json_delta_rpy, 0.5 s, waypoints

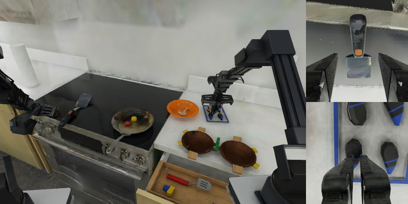R 551 -352 36, 26 -2 -97, -10 -100 0, 7. L 519 421 87, 56 -16 -81, 28 96 1, 53. Camera -186 16 596, 84 -6 -54, -8 -100 0

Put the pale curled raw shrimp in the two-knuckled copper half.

{"right": {"position": {"x": -2.4, "y": 3.0, "z": 26.1}, "rotation": {"roll": -0.1, "pitch": 0.1, "yaw": 0.3}}, "left": {"position": {"x": -0.3, "y": -0.1, "z": -0.1}, "rotation": {"roll": 0.0, "pitch": 0.1, "yaw": -0.1}, "grip": 0.83}}
